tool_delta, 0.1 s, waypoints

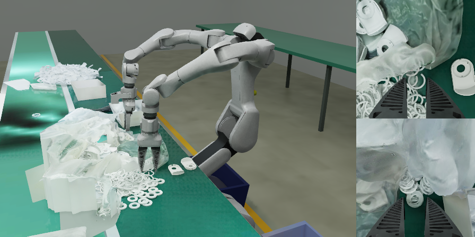R -287 787 1992, -9 100 -2, -24 0 97, 53. L -129 782 1505, -5 100 0, 99 5 11, 50. Camera 810, 0 34 94, 100 0 0

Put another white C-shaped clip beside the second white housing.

R503499503500501500500 L499501508499500500502
